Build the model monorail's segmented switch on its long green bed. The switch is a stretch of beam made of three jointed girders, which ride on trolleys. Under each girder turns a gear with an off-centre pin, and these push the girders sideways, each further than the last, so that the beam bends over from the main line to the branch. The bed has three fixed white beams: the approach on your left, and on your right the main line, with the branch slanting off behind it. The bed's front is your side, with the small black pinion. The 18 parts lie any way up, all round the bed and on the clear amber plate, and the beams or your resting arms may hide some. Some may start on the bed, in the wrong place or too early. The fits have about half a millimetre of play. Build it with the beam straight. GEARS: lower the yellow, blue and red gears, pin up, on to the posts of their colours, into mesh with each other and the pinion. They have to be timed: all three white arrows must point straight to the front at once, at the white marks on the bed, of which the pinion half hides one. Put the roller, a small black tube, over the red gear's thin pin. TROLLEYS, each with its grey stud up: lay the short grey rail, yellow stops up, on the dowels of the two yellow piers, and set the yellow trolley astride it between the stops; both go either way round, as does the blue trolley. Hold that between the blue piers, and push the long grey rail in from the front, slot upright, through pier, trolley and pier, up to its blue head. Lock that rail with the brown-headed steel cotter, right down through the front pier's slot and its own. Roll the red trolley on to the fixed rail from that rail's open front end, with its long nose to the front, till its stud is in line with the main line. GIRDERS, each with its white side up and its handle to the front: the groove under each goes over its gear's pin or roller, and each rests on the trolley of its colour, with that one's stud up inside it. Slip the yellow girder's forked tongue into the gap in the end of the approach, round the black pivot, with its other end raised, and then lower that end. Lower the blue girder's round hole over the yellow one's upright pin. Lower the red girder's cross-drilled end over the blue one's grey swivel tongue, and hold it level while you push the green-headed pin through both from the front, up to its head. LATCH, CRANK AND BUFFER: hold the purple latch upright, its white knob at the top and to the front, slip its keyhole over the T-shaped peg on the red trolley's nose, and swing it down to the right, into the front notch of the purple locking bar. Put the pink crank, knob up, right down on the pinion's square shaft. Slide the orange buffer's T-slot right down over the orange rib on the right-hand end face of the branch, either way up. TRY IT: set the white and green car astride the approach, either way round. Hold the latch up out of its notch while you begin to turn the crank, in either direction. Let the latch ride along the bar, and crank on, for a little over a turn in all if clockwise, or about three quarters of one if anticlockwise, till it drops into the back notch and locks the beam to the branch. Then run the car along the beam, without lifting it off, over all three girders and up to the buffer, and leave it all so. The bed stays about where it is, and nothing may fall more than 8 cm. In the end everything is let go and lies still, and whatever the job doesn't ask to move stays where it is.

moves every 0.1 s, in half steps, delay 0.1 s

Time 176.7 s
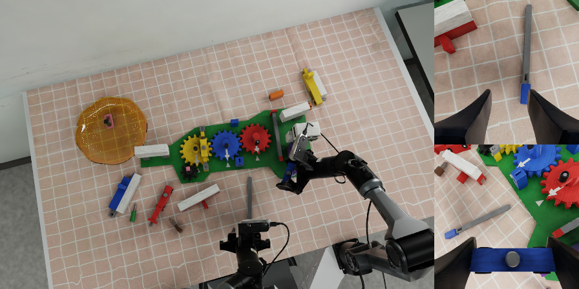C575 R550767296441581502540526588083 L520779254499588548600501501043

R499496489496494501490 L530532473504508501500
R497496489496494501490 L514522485
R497498489496496501490 L504514493
R496498491 L496510499
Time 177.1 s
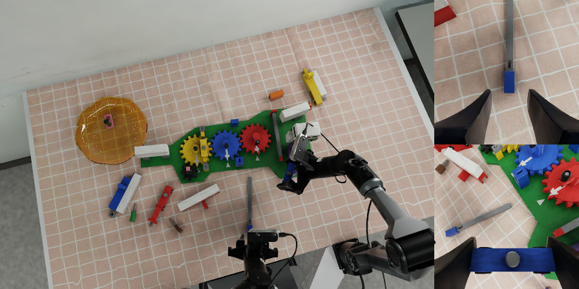C575 R551766296441581501538527588083 L525782250502587549600499497043

R498498493 L494510500
R499500498 L494510500
R499500498 L494510500
L496508499
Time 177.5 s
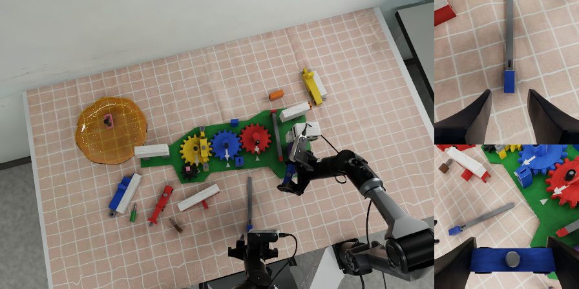C575 R550766295441581499537528588083 L525782250501587549600500497043

L498504499
hold
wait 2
L501512511
L501526521498502499500
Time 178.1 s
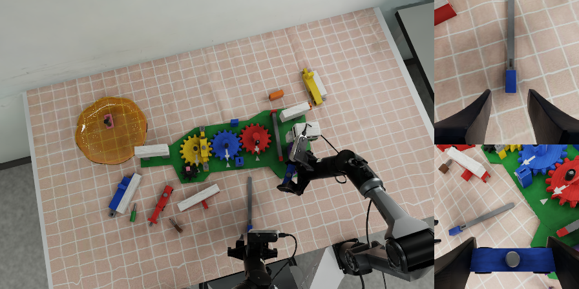C575 R550766295441581499538528588083 L524783250500587549600501497043

L501534525
L499536527
L501530521
L499522518
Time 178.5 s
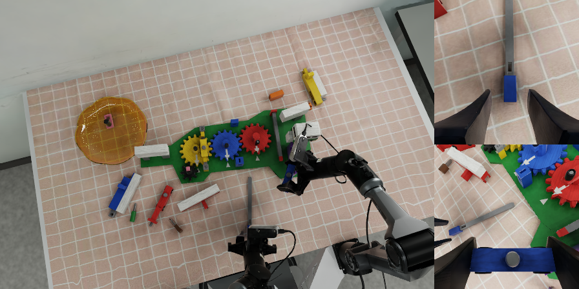C575 R550766295441581499538528588083 L525788253501588548600501495043

L498514514
L499510512
L498506508
L497502505
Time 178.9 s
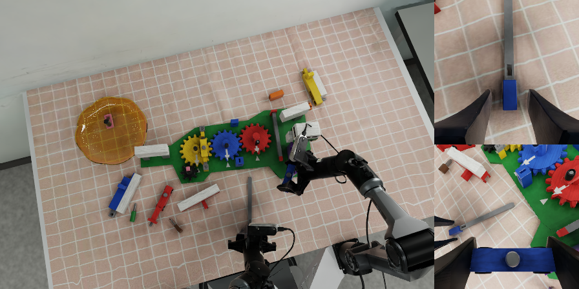C575 R550766295441581499538528588083 L525791255502588548600501495043

L497500505
L497500505
L497500505
L497500503
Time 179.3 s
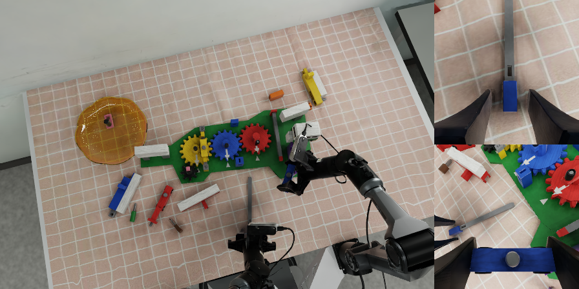C575 R550766295441581499538528588083 L525791255502588548600501495043

L499500502500498500460
L500500500500498500460
L500500500500500500473
L500498500500500500484
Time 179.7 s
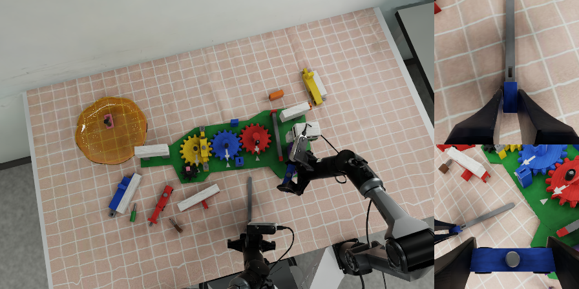C575 R550766295441581499538528588083 L525791255501588548600501496016

L500498500500500500484
L500500500500500500484
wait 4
L500480500
L498460499
L494444513502492501490
L492436529504484499490
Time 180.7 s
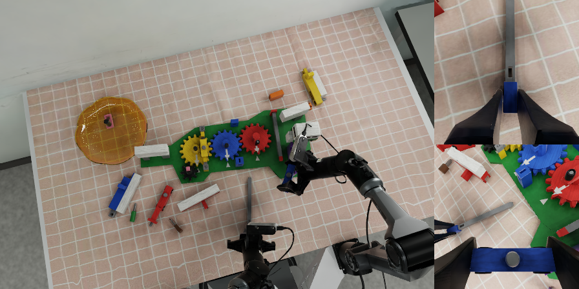C575 R550766295441581499538528588083 L524789255501588547600501496017

L489450541506480500490
L486468544506476500490
L490492530504484499490
L495510517502490499490
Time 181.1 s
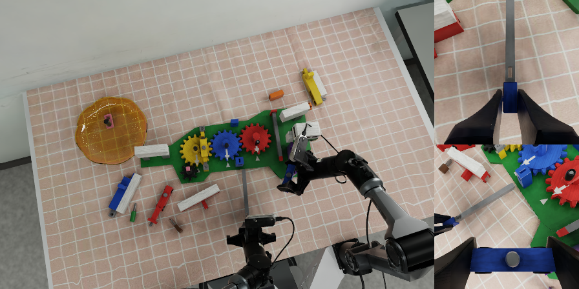C575 R550766295441581499538528588083 L523783261496587550600501506017

L498512506
L503506503
L503502503
hold
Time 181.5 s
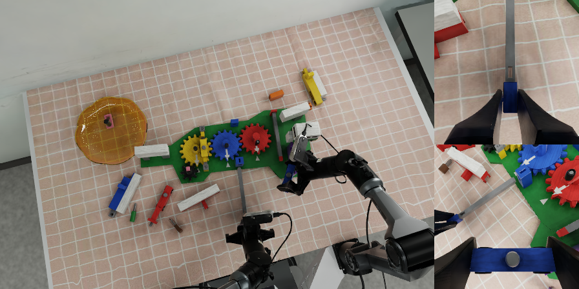C575 R550766295441581499538528588083 L522784262494587550599501511017

hold
hold
hold
hold
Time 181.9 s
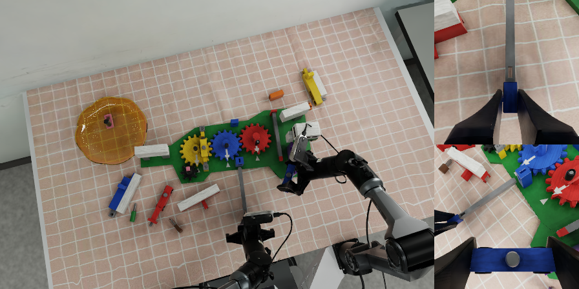C575 R550766295441581499538528588083 L522784262494586550599501510017

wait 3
L498500501
L497500505
L496500507
L497500510
L499500510
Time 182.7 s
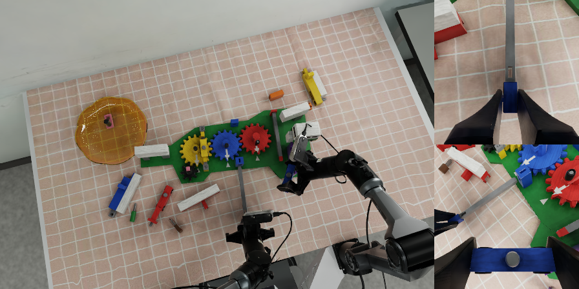C575 R550766295441581499538528588083 L522785263495586550599500510017

L499500510
L501498511
L503496511
L506496510
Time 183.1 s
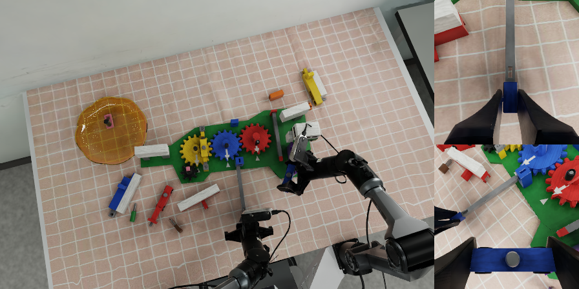C575 R550766295441581499538528588083 L521785264494587550599501511017

L506494508
L507494506
L507494506
L507494506
L507494506
L507494506
L507494506
L507494506
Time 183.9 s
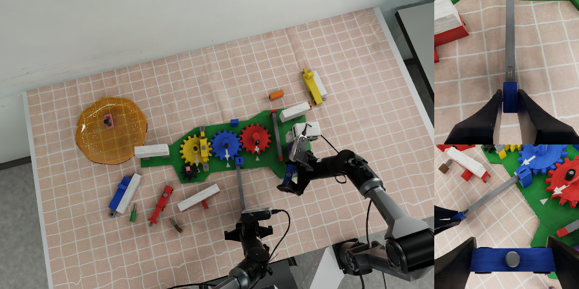C575 R550766295441581499538528588083 L521785264494587549599501511017

L505494505
L503496505
L503496505
L501496504
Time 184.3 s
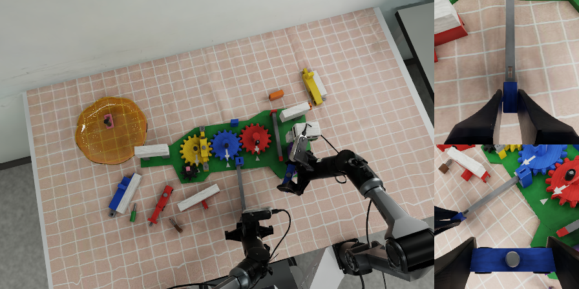C575 R550766295441581499538528588083 L521785264494587549599501511017

L503496495
L506496485
L506496479
L505496474
L500500475
L493500479
L489502489498494499490
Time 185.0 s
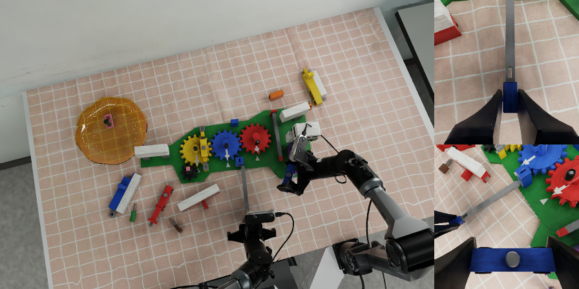C575 R550766295441581499538528588083 L523785263496586550600500507017

L485502496498494501490
L485502496498494501490
L486502492498494501490
L491502489498494499490
L491502489498494499490
